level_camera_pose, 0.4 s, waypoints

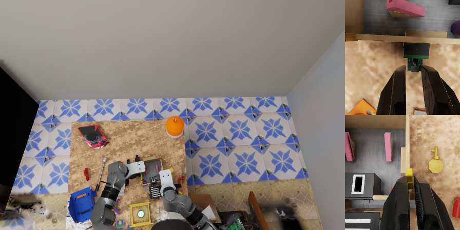R -19 1085 221, -16 70 70, 98 1 22, 5. L -154 1117 237, 31 95 7, 25 -1 -97, 13. Camera 1146, 1 90 44, 100 -2 0
R495771305484570570598501522005 L461779309531595507525499403013

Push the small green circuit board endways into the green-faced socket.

R496772305485570569598500522000 L463779310532594507526499403000
